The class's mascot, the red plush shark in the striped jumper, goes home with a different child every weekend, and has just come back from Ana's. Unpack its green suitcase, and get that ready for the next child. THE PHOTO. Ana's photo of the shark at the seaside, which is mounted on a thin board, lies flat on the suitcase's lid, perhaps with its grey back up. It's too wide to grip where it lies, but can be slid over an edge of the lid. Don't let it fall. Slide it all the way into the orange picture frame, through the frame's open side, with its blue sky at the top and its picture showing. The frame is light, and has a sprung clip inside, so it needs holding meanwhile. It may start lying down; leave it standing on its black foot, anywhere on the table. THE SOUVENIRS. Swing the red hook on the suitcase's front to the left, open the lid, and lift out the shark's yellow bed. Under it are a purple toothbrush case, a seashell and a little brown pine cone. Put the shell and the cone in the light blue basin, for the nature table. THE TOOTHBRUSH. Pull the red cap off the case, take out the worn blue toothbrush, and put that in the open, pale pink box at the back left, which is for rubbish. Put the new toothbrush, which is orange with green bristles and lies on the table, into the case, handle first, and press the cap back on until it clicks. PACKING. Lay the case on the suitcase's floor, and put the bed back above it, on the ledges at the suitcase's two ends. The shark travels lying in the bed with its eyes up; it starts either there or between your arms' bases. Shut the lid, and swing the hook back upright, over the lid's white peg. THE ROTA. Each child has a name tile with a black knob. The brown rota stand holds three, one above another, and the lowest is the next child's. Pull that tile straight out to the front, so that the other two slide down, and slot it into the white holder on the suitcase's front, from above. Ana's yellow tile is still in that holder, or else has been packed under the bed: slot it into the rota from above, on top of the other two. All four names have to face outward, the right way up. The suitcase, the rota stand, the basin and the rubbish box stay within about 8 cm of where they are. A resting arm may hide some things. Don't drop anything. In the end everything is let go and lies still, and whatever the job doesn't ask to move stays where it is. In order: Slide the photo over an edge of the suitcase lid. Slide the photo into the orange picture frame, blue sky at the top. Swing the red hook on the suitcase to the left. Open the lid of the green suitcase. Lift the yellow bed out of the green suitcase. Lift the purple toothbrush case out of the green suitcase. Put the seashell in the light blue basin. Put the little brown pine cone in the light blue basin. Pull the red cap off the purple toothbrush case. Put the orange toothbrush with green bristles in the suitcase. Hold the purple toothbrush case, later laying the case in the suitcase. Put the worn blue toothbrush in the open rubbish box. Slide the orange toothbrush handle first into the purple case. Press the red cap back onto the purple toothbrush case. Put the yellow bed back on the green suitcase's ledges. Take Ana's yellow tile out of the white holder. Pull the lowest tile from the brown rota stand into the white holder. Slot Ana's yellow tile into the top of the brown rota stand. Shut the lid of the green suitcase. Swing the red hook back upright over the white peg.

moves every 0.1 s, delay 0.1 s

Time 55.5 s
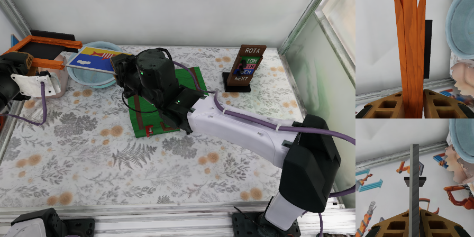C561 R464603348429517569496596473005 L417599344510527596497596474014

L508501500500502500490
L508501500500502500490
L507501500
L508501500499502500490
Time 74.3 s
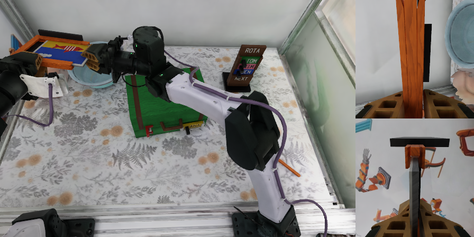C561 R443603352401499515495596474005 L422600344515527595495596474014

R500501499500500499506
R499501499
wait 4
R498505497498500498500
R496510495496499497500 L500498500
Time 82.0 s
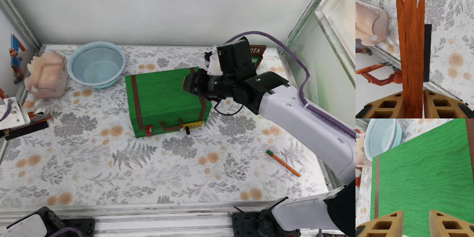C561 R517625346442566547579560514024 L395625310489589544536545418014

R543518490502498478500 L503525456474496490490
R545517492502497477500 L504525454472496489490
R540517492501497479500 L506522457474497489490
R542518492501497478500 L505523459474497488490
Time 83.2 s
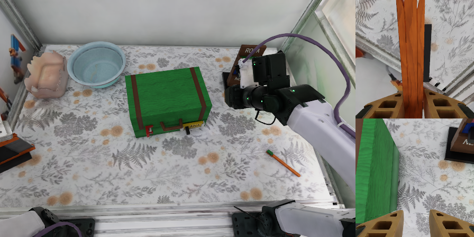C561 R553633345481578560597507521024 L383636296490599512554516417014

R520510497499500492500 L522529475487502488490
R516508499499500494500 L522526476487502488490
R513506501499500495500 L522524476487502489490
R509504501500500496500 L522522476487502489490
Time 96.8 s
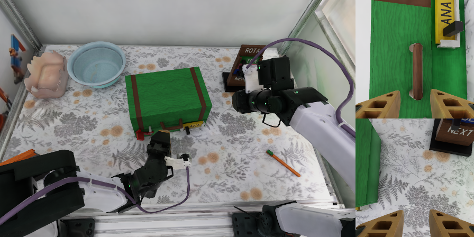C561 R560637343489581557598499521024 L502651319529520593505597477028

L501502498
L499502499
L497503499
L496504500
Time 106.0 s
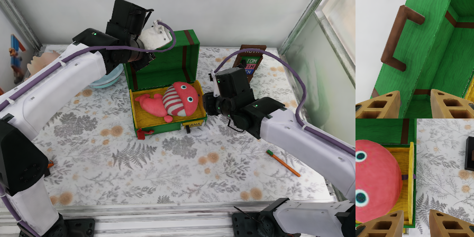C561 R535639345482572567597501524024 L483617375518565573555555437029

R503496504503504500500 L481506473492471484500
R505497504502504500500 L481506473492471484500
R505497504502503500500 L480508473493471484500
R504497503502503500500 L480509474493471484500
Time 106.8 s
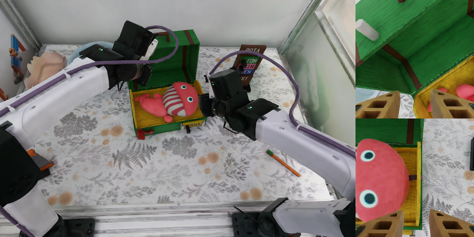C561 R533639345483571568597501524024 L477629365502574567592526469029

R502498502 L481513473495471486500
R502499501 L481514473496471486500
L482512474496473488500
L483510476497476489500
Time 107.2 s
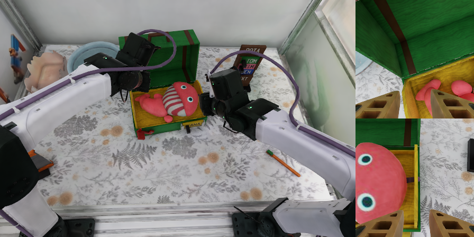C561 R534639346484570569598501522024 L474636360496578563599512493029

L484506479498479491500
L486502482499484494500
L487500483499488496500
L488499484499491498500
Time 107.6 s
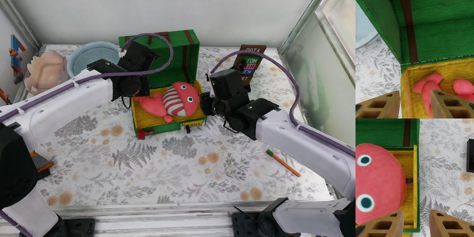C561 R534639346484570569598501522024 L473641357492580559600502510029

L488501483498492499500
L488500483498493499500
L488502483498493500500
L488502483497494500500
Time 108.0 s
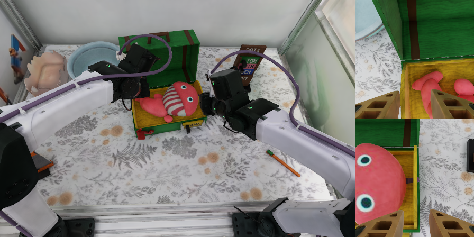C561 R534639346484570569598501522024 L472642356492581558599499515029

L489499484498495501500
L490497485498497501500
L490497486498498502500
L489497486498498502500
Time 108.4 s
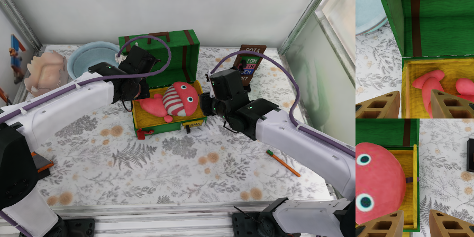C561 R534639346484570569598501522024 L472643355491582557598498518029

L490497486499498502500
L490497486499498502500
L491496488
L494495494
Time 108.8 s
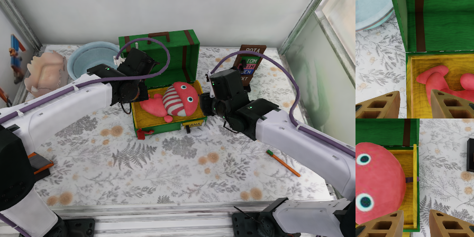C561 R534639346484570569598501522024 L471644352490582556598499519029

L496497497
L498500499
L499502499
hold
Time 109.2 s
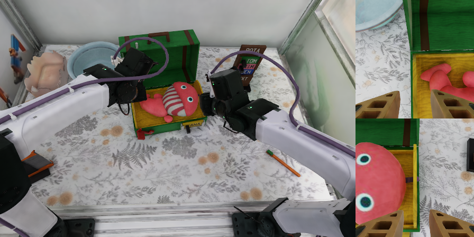C561 R534639346484570569598501522024 L469642351489582556598500520029

hold
hold
hold
R498506505501498500500 L502509507
R497512509502497501500 L503516512501500499500
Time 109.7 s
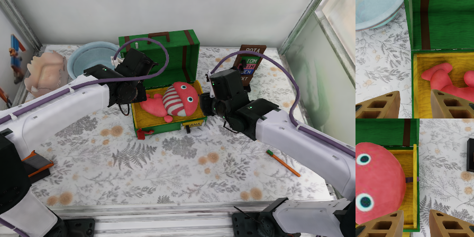C561 R534639346484570569598501522024 L469643351489582556598500520029

R495516512502497501500 L503521515502500498500
R492518512501496501500 L504524517
R490517511500495500500 L506524517
R492519507499496500500 L504523514
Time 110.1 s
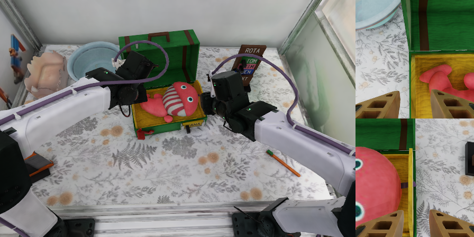C561 R535641348484568572598501521024 L470645352489581558598499520029

R494519505498497499500 L501522510
R495520503497497499500 L500521507499500500500
R496521502496498499500 L500519507498500501500
R497521501496498499500 L500518507
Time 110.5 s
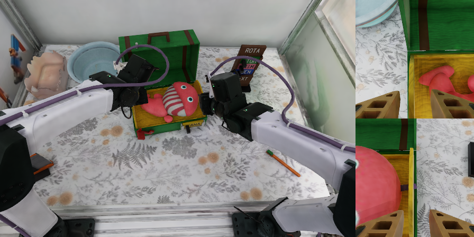C561 R535644350484567572598501521024 L470648353489581558598498520029

R497522501496498498500 L499520506
R496519501496498499500 L499518506
R496516501497498499500 L500517506
R496514501497498499500 L501514508
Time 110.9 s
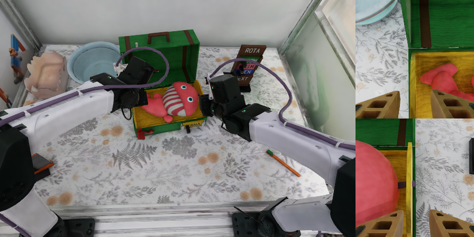C561 R535646350484568572598500521024 L470649352489581557598499520029

R496513501497498499500 L501513508
R495513500497498499500 L500514508
R495513500497498499500 L500514507
R496511500497498499500 L500512506
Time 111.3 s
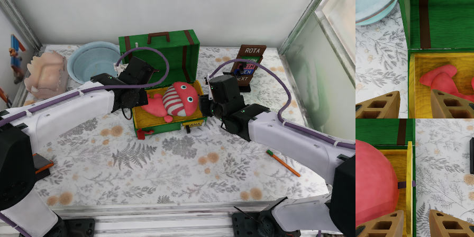C561 R535647350485569571598500521024 L470650353489581557598499521029

R497506500 L500507504
R497502500 L501502502
R498499500
R498499500
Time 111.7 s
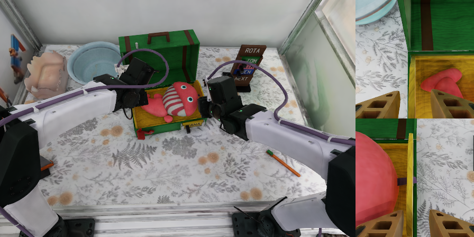C561 R534650350485570570598500522024 L469653354488581557598500521029

hold
hold
hold
R500499501500500500476 L501501499499500500471
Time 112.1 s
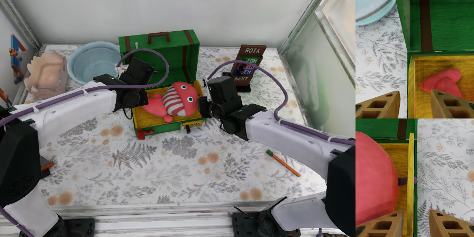C561 R534650350484570570598500522024 L469653354488581557598500521029

R500499501500500500476 L501501499499500500471
R500499501500500500493 L501501499499500500490
L501501499
L501501500
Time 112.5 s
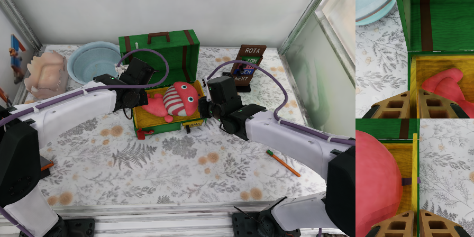C561 R534650350483570569597501523005 L469653354488581557598500521005

L501500500
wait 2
R501493500501502500496 L501492500
R501486500501503501496 L500483500501500499496
R500482496499503499496 L496476497500500500496
R500477493498503498496 L492470493499500502496
R502469493499504498496 L494459494501499501496
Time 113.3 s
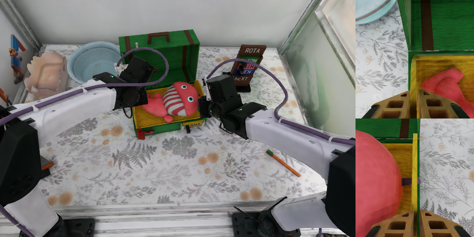C561 R534649349484572568597501523005 L469652354488583555598500521005

R504463492500505498496 L496451494503499500496
R509462483501506499496 L499450486505497499496
R513462474502508499495 L499448478506496498496
R516471463503508499495 L500457468507496499496
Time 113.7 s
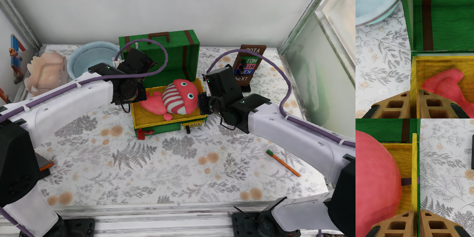C561 R533643348486574566598500521005 L469646353489584552598500520005

R518481456502508499495 L499466460506495499496
R520493453501508498496 L498477456505495500496
R518500463500508498495 L496485465505494500496
R520501464501509498495 L495486466505494500496
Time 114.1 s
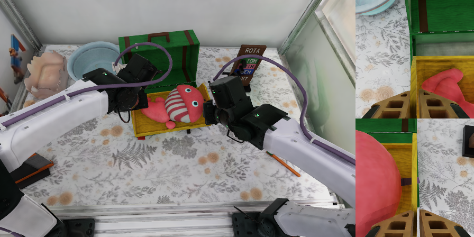C561 R536638335487574566598500519005 L472641342490585552598500519005

R522500462502510497495 L495484465506494500496
R525499456503511497495 L495483460507495500496
R523497468503510497495 L493481472508494500496
R525498470503511497496 L492482472508494500496
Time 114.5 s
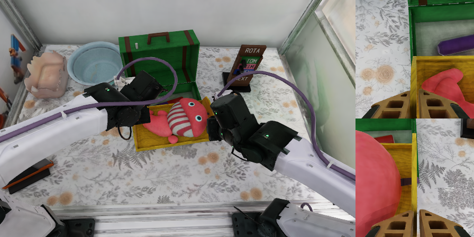C561 R538638323489575565598499517005 L474642330490586551598501517005

R527500467503512497495 L492483470507494500496
R531501458503514497495 L492484462507494500496
R531498455505514498495 L494483458508494500496
R529496456506513498495 L495484457508495500496
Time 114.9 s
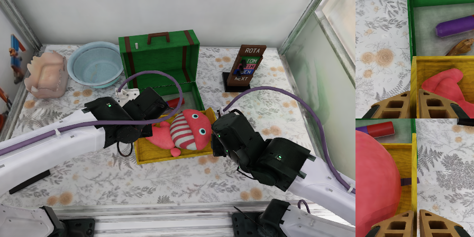C561 R540638312490575565599500516005 L476642320491586551599501516005

R528496463507512499495 L494485463508495499496
R517496468508509501496 L499487467509495497496
R506495471509506504495 L503489469510497495496
R497504478509503506495 L507500477510497493496
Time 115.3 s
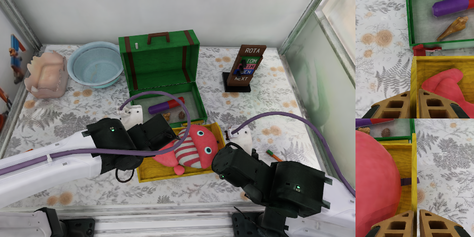C561 R543637298491574566599499515005 L479641307492585552599501515005

R490512486509501509495 L511511485510498491496
R490523496508501509496 L512523495508498492496
R490526503508502509496 L512527502508498493496
R491521507508502509496 L512522507508499493496
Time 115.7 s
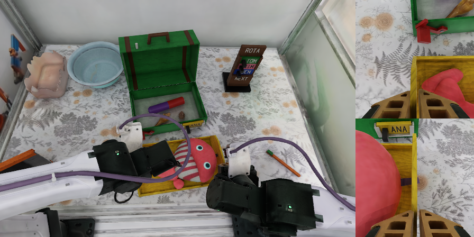C561 R543645291490573567599499515005 L479648299491584553599501515005

R493517507508502507496 L510519507508499494496
R494513507508502506496 L508515506507499495496
R495511507507502506496 L506512506507499496496
R496509507507502505496 L505510506507499496496
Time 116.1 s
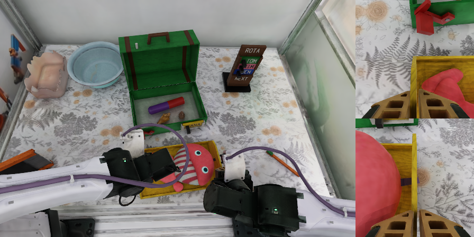C561 R543654290490573567599499515005 L479657299491584553599501515005

R496505507507502505496 L504507505507499496496
R497503506507501504496 L502504505506499497496
R498502506506501504496 L502501506506500498496
R498502505505501503496 L501500506506500499496
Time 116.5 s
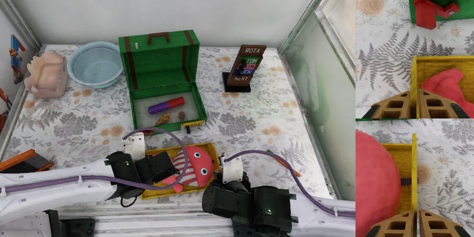C561 R543658290490573567599499515005 L479662299491584553599501515005

R499503504504500502496 L499500505505500499496
R500504503504500501496 L498501505505500500496
R500504503503500501496 L498500505505500500496
R500504503503500502496 L499500504505501500496
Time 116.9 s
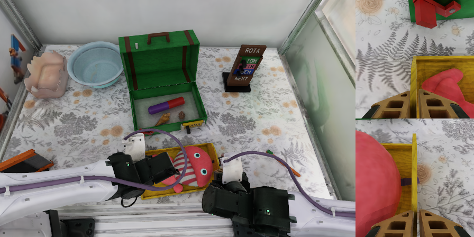C561 R543659291491573568599499515005 L479663299492584554599500515005

R499502503503500502496 L499499504504501501496
R499502502503500502496 L499499503504501501496
R499503502502500502496 L499499503504501501496
R499502502503500502496 L499499503504501500496
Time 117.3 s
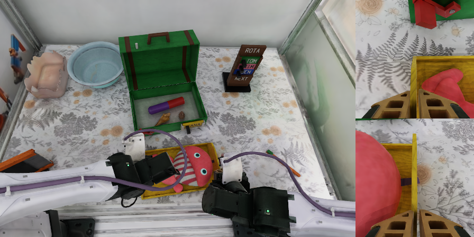C561 R543659291490572568599498515005 L479663299492584554599500515005

R499502502503500502496 L498499504504500500496
R499501502 L499499503503500500496
R500500501 L499498502
L499498501
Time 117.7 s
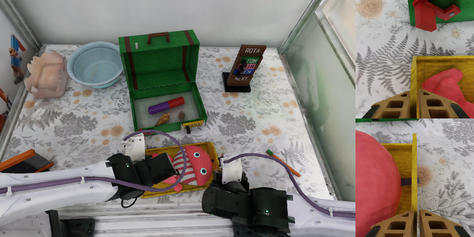C561 R543660291490571570599499515005 L479663300492582556599500515005

L499498501
L499498500
L499498500
R501500499500500500515 L499498500501500500515
R501500499500500500515 L499498501501500500515
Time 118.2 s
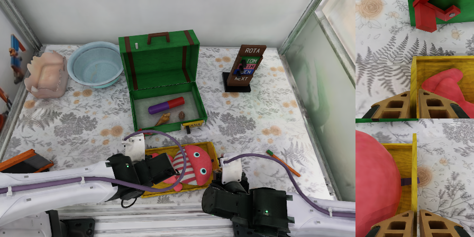C561 R543660291490571570599499516006 L479663300492582556599500515006

R501500500500500500511 L499498500501500500511
R505501500 L498498500
R506502500 L498498499
R506502500 L498499499
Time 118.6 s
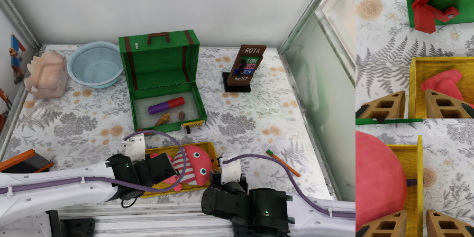C561 R542660291487570570599501517018 L479663301492582557599500515018

R505497501500501499500 L500493500501499499500
R504492501501502500500 L502487500501499498500
R505482493498498495500 L501475493499504501500
R506473486495495491500 L499464486496509506500
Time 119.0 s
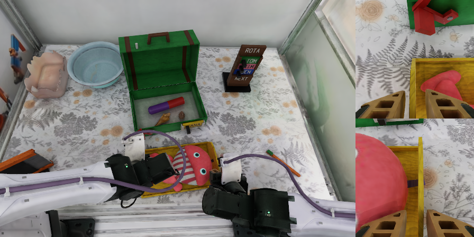C561 R542659291487570570599502517018 L479662301492581558599499514018

R490464489490491491500 L493457493495517505505
R477464495486489492500 L486456502494523504505
R472474507485489491510 L478463508495524503507
R472485516485488489510 L478470512496524502505
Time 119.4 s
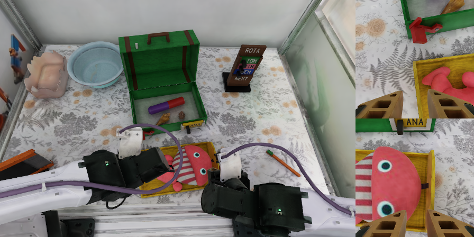C561 R536647290484575565597501523021 L477648301500581559600500501024

R471490520485487490506 L481476511497525502500
R476492512488488494500 L489489504496521502500
R475491514489488497507 L488490504499517500500
R477495518489488496507 L485488507502513498500
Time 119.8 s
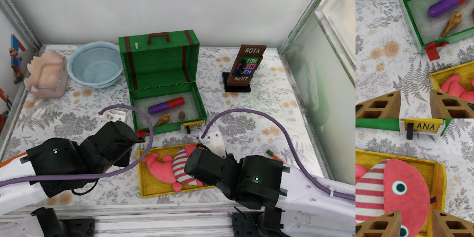C561 R530645296489584554595493530030 L468639306508580560599501485027

R477496527488489495500 L479481513505510495500
R478495521490489496500 L487480513506508493500
R478497524488487496506 L498486510503508495500
R479499529486486495506 L505494507500507497500
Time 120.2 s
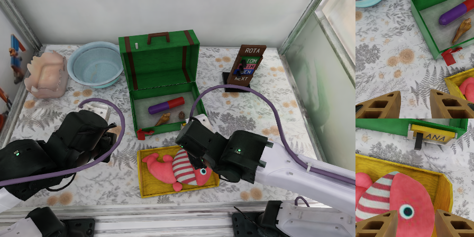C561 R525644304491589545593491537036 L458634309510577563598502482027

R482501530485488495500 L507497506499505497500
R484504530484486495500 L509496505499504496500
R485506528483484495500 L510496505499504495500
R487507527484485495500 L511496504499503495500
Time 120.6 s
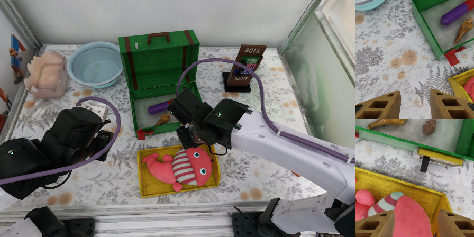C561 R520644316493594534589491545040 L456634310510577563598504479027

R489510528484484495500 L511496504500503495500
R492513528483484495500 L512496504500503495500
R494513524483485496500 L512495504500503495500
R497517524483485496500 L511495504500503495500
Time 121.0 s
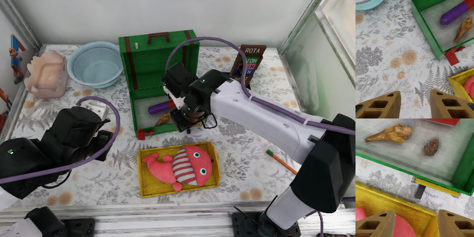C561 R516647329495597523582491556040 L456634310511577562598503479027

R498519521482485496500 L509494504501502496500
R498519519483486496500 L506493504501501496500
R499521514486489497500 L503493503
R501520507488492498500 L501495502
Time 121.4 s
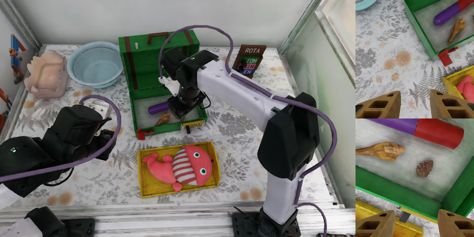C561 R515651340497599513575494565040 L459634310515577562597500476027

R500517504489494499500 L500498501
R499515505491496500500
R498514504492497500500
R499514501492498500500
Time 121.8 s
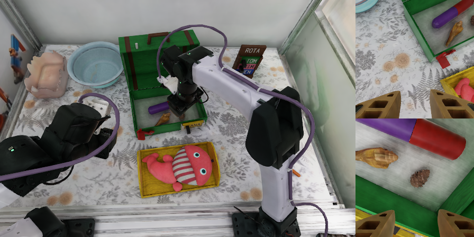C561 R515655344499600508572495569040 L459633311516577562597499476027

R499513501492498500500
R499513501492498500500
R499513502492499500500
R499513501492499500500
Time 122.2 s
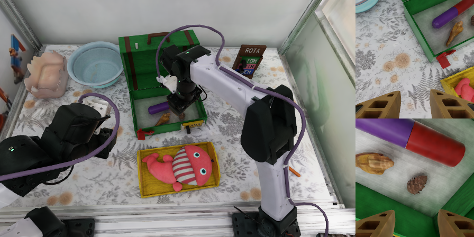C561 R514657347500600507571495571040 L459633311516577562597499476027

R500511498492499500500
R500509495492499501500
R500508494493499501500
R500508494493500501500
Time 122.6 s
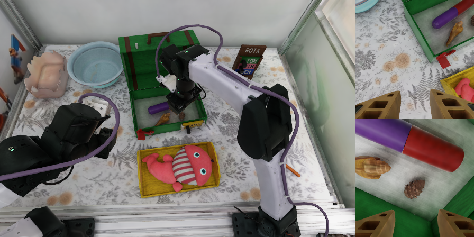C561 R514658348500600506570495571040 L459633311516577562597499477027

R500507494493500501500
R500507495494500500500
R500505496496500500500
R500502497
